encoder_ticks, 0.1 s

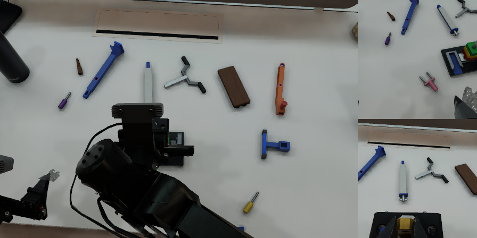R joints 58 116 104 -32 49 33, 386 68 227, 87 1 -49, 3 -100 4, 16. L joints 2 46 42 -31 10 7, 287 285 210, 80 -15 -58, -18 -98 0, 88. Camera 149 0 765, 42 2 -91, 5 -100 0
2707,3365,3230,1688,2600,2421,16,2070,2566,2529,1698,2163,2128,88

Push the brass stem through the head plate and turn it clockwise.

2699,3378,3235,1704,2587,2412,0,2070,2566,2529,1698,2163,2128,89
